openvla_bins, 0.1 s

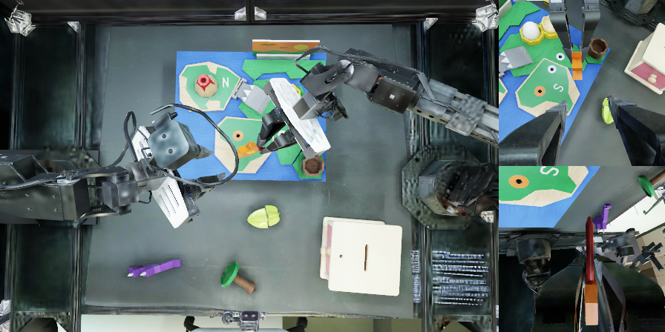R 25 -35 640, -52 50 69, 48 84 -25, 6. L -61 -1 559, 71 -18 68, 48 83 -28, 36. Camera 861, -2 -5 -100

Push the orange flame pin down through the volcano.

126 129 129 127 127 129 0 128 128 128 128 128 128 155
